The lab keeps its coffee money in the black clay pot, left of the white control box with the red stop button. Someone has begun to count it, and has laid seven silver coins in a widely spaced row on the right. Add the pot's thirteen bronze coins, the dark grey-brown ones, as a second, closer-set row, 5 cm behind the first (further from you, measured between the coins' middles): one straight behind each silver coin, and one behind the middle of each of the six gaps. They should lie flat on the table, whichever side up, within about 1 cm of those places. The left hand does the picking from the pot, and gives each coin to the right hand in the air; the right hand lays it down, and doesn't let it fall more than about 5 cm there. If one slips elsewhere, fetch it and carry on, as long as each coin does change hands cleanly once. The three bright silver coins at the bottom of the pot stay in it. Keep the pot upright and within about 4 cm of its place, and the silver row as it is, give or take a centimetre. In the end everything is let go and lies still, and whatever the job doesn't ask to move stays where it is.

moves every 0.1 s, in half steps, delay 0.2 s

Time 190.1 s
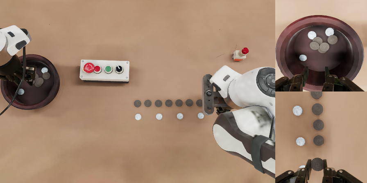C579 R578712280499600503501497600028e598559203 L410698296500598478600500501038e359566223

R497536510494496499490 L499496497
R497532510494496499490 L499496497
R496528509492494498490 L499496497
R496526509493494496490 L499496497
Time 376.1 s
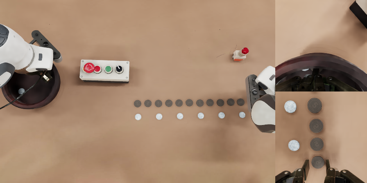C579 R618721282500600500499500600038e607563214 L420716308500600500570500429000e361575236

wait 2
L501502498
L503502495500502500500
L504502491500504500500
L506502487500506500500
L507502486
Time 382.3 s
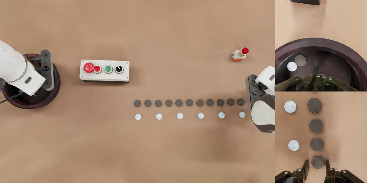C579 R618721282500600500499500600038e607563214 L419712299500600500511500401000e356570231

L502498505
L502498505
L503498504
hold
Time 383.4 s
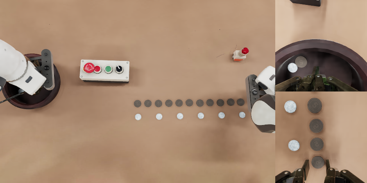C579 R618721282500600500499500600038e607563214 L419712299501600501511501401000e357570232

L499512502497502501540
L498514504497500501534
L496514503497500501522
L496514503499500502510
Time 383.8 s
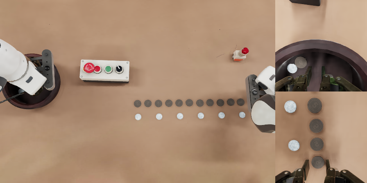C579 R618721282500600500499500600038e607563214 L419713299501600500511500401030e357571232

L494512504
L494510504
L494508504
L496506504
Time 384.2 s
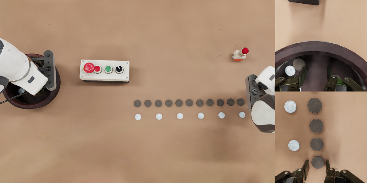C579 R618721282500600500499500600038e607563214 L420715299500600499510499401046e357572234

L495506506
L495506506
L495506506
L496506504
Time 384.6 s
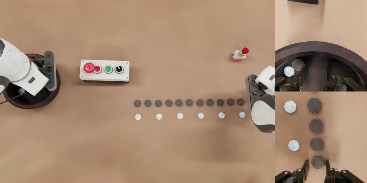C579 R618721282500600500499500600038e607563214 L420716299500600499510499401046e357572234

L496506504
L497506505
L497504505
L497504505
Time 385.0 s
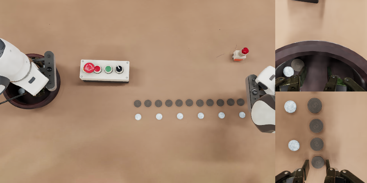C579 R618721282500600500499500600038e607563214 L419717299500600499510499401046e357573235

L497502505
L497502505
L497502505
L498502504
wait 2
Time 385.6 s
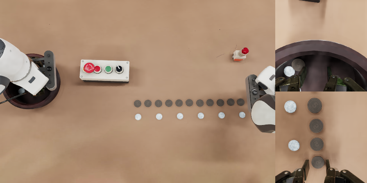C579 R618721282500600500499500600038e607563214 L419717300500600499511499401046e357573235

hold
hold
L498502499500500500462
L498502499500500500462
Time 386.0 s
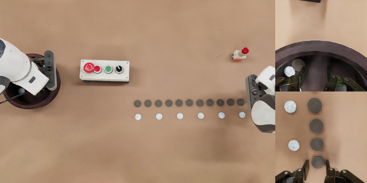C579 R618721282500600500499500600038e607563214 L419717300500600500511500401046e358573235

L499502497500500500462
L499504488497500501477
L500504487497502501491
L498504490
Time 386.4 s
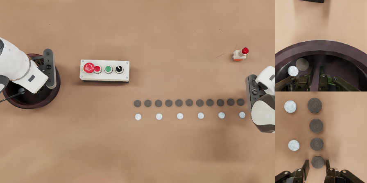C579 R618721282500600500499500600038e607563214 L419717301500600501511501401008e358573235

L498504490
L498504490
L498504490
L498504490
L498504490
L498504490
L498504490
L498504490
L498504490
L498504490
L498504490
L498504490
L498504490
L498504490
L498504490
L498504490
L498504490
L498504490
L498504490
L498504490
L498504490
L499492493498500499492
L498482495498500499492
L498468495498500499492
L497452501
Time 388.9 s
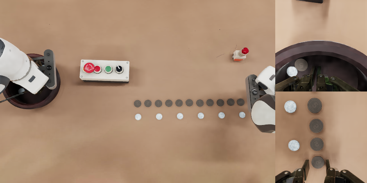C579 R618721282500600500499500600038e607563214 L419717300500600501511501401004e358573235

L498448504494486495500
L499444506490470488500
L499444511487460482500
L499448515485454481500
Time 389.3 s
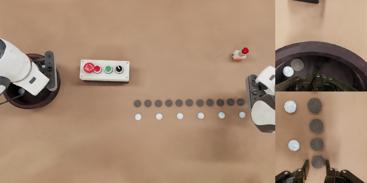C579 R618721282500600500499500600038e607563214 L420715298501600497515497401000e357572234

L501454516485452481500
L506458514485452481500
L512460515485450481500
L515460514486450479500
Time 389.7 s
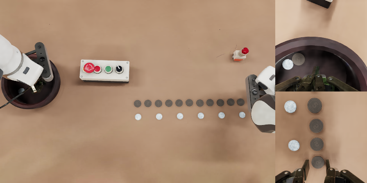C579 R618721282500600500499500600038e607563214 L419713298509599491533488406000e355571234

L516462517484448479500
L516466517484448479500
L513470518484448479500
L515474519484448479500
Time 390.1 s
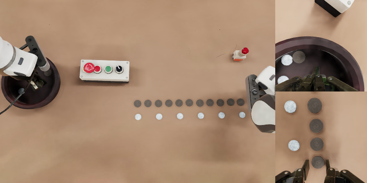C579 R618721282500600500499500600038e607563214 L420712298520597485552477418000e352571234

L517478520486448479500
L518480522486448479500
L520484528486448479500
L519486530488448479500
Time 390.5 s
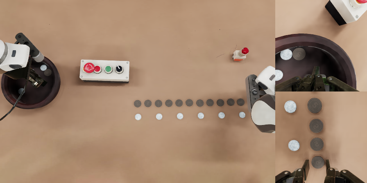C579 R618721282500600500499500600038e607563214 L421711298531593482568465435000e350571235

L517488533488446479500
L516490535488446479500
L514490534488446479500
L513490536488446480500
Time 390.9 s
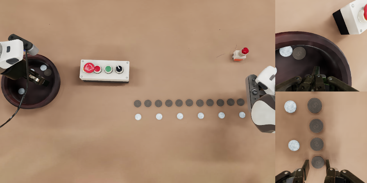C579 R618721282500600500499500600038e607563214 L423712298544588483578453459000e347573237

L510492538491452482500
L509492540492460485500
L507490539496468487500
L506490541500478491500
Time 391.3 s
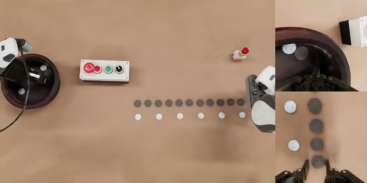C579 R618721282500600500499500600038e607563214 L424714299554583487581444480000e345574239

L504490545504484493500
L504488545503488495500
L507482544505488494500
L507480544505490494500
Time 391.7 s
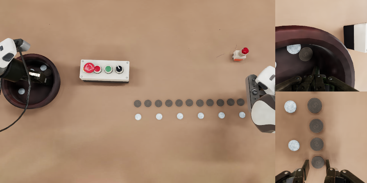C579 R618721282500600500499500600038e607563214 L424716299556582488581443486000e344576241

L507478544505490494500
L508478542505490494500
L508478542505490494500
L507480535504492496500
L506486523502496496500
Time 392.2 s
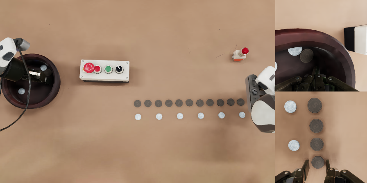C579 R618721282500600500499500600038e607563214 L424715302557582490581442488000e344576241

L504494511
hold
hold
L500502496
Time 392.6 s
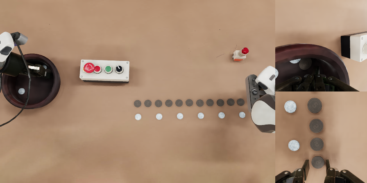C579 R618721282500600500499500600038e607563214 L425713305558581492580441489000e343576242

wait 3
L500500500
L502504501
L504506502
L503508504
L503510504
L502510505
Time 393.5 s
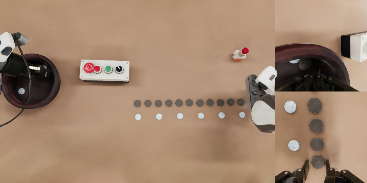C579 R618721282500600500499500600038e607563214 L425714305558581492580441489000e343577242

L500510504
L500510504
L498510504
L498510504
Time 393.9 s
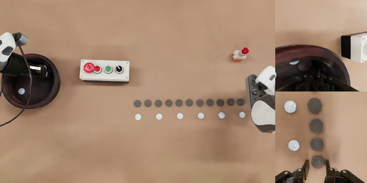C579 R618721282500600500499500600038e607563214 L426714305559580491580441490000e343577243

L498510504
L498508504
L497508505
L497506505
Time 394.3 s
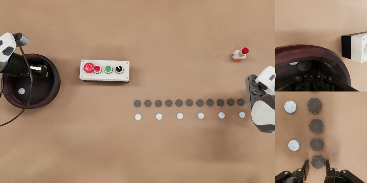C579 R618721282500600500499500600038e607563214 L426715305559580491580440490000e343578243

L497506505
L497506505
L496506503
L497506501
L497504501
hold
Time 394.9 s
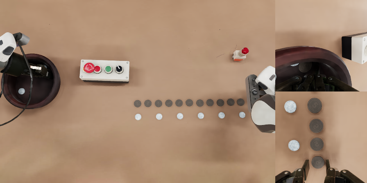C579 R618721282500600500499500600038e607563214 L426715306559580492580440490000e343578244

hold
hold
hold
hold
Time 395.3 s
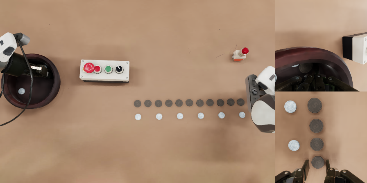C579 R618721282500600500499500600038e607563214 L426716306559581492580441489000e343578244

hold
hold
hold
hold
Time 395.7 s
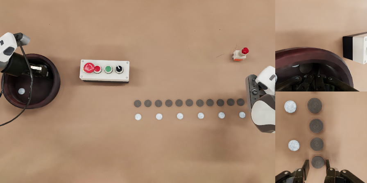C579 R618721282500600500499500600038e607563214 L426716306558581492580441488000e343578244

hold
L497500501
L496500504500488500500
L493498510500476500500
L493498510500470500500
L492500503498470499500
L490500497496474498500
L488500496496476498500
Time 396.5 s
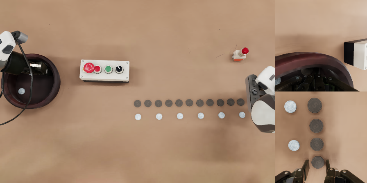C579 R618721282500600500499500600038e607563214 L425716309558581498581442495000e344578244

L484500496497472496500
L483500498497466496500
L486500493496474498500
L490500488496484498500
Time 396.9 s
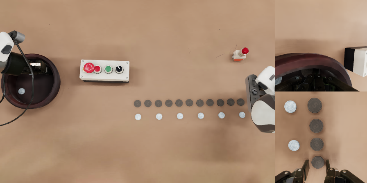C579 R618721282500600500499500600038e607563214 L424716311558581505581442505000e343578244

L493500487496490498500
L493500487496492498500
L494500486496492498500
L496500487497492496500
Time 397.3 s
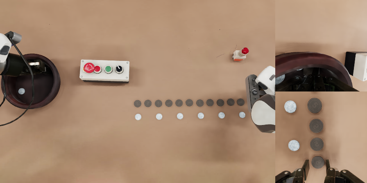C579 R618721282500600500499500600038e607563214 L423716311558581508581442508000e343578243

L496500487
L496500489
L498500495
hold
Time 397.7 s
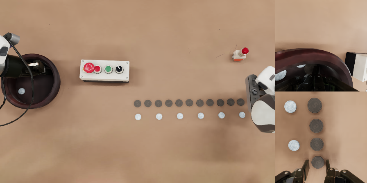C579 R618721282500600500499500600038e607563214 L422716310558581509580441513000e342578243

hold
hold
hold
L502502501
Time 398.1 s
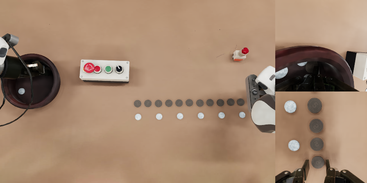C579 R618721282500600500499500600038e607563214 L422716309558581509580441512000e341578243

hold
L502504501
L502504501
L502506501
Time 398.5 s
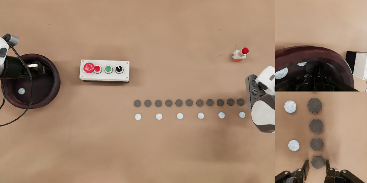C579 R618721282500600500499500600038e607563214 L422716309559581509580441511000e341578243

L502506501
L502506501
L502506501
L502506501
L502506501
L502506501
L502506501
L502506501
L502506501
L502506501
L502506501
L502506501
L502506501
L502506501
L503500499
L502496496
L502492496
L502488496
L504488496500508500500
L509490496499514502500
L512490495499520502500
L514492494499524502500
L513494497499524502500
L513494497499524502500
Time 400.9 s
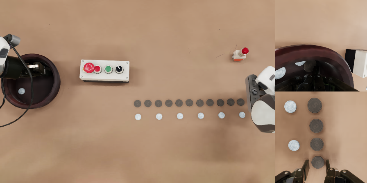C579 R618721282500600500499500600038e607563214 L423716309559580507580441507000e341578243

L508496502499518502500
L505496507499512502500
L503496508499508502500
L501494507499508502500
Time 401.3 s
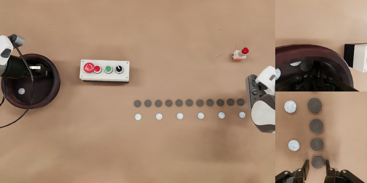C579 R618721282500600500499500600038e607563214 L425716307560580502580440501000e342578244

L501494507499508502500
L501494507498508504500
L501494507498508504500
L499494506
L498494504
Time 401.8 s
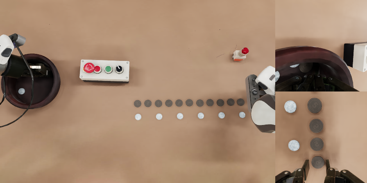C579 R618721282500600500499500600038e607563214 L425716308560580500580440498000e342578244

L497494501
L496494498
L496494498
L496494498
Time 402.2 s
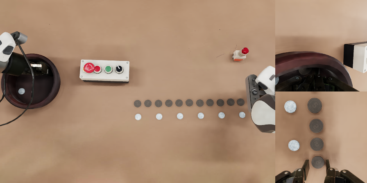C579 R618721282500600500499500600038e607563214 L425716309559581499581441498000e343578244

L496494498
L496494498
L497496496
L497498496
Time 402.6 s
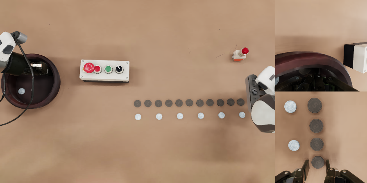C579 R618721282500600500499500600038e607563214 L425716309559581499581441498000e343578244

L498500495
L498502495
L498502495
L498502495
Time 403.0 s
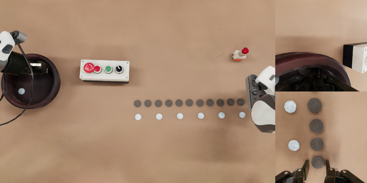C579 R618721282500600500499500600038e607563214 L425715309559581499581441498000e343578244

L497504496
L498504499
hold
L499504502
L499504502
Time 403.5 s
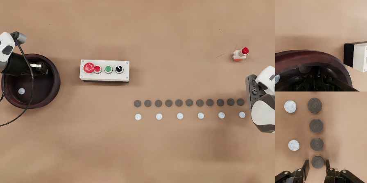C579 R618721282500600500499500600038e607563214 L425716308558581498581442498000e343578244

L499504502
L498506504
L498506504
L498504504
L501504503
L501504503
L501504503
L501504503
L501504503
L501504503
L502504501
L502504501
L502504501
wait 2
L501504503
L502504505
L502504505
L503504508
L503504508
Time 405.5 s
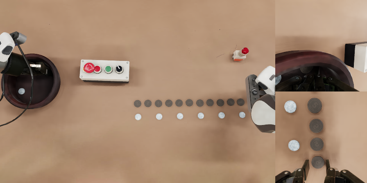C579 R618721282500600500499500600038e607563214 L425716309558581499581442498000e343578244

L503504508
L503504508
L503504508
L503502508
L503502508
L501502507
L499502506
L500502504
L500502504
L498502504
L498502504
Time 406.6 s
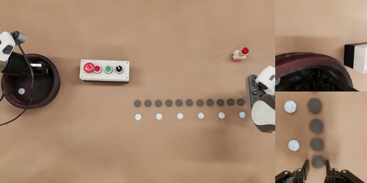C579 R618721282500600500499500600038e607563214 L425716309559581499581441498000e343578244

L497502501
L497502501
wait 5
L493502501500496500500
L488502501
L486502502500486500500
L484502505500478500500
L481502506500472500500
L479502503498468499500
L479502501498474499500
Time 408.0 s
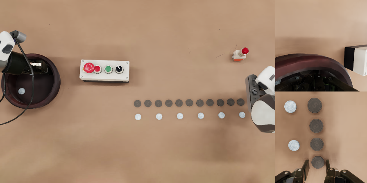C579 R618721282500600500499500600038e607563214 L425716310559581502581441502000e343579244

L480502499498482499500
L480502499498488499500
L480502499498490499500
L480502499498492499500
